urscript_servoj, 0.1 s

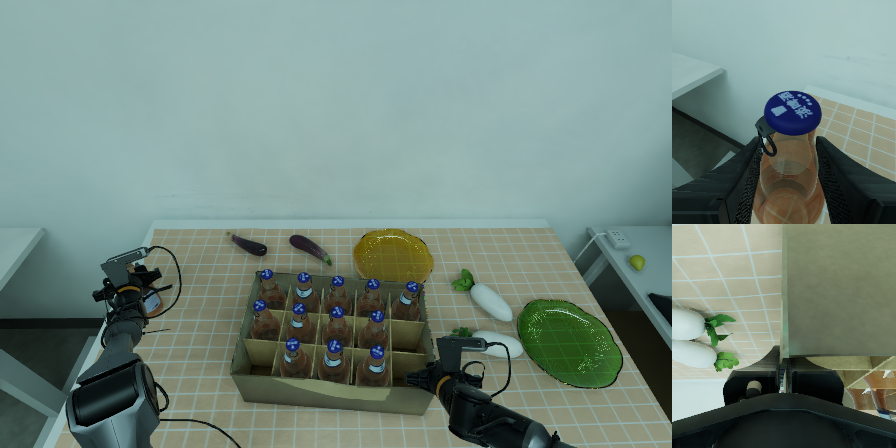R joints 48 74 -41 -46 43 81, 270 -159 148, 63 -4 -77, 6 100 0, 4. L joints 29 113 -74 0 -13 -2, 510 573 171, 81 47 -36, 50 -87 -1, 41. Camera -51 59 905, 70 -1 -71, -1 -100 1
servoj([0.8305, 1.2996, -0.7210, -0.8018, 0.7538, 1.4199]) # right
rq_move(245) # right
servoj([0.5063, 1.9689, -1.2869, 0.0082, -0.2345, -0.0401]) # left
rq_move(150) # left

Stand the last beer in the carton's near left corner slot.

rq_move(255) # right
servoj([0.4828, 1.8229, -1.2567, -0.0112, -0.1765, -0.0283]) # left
rq_move(255) # left
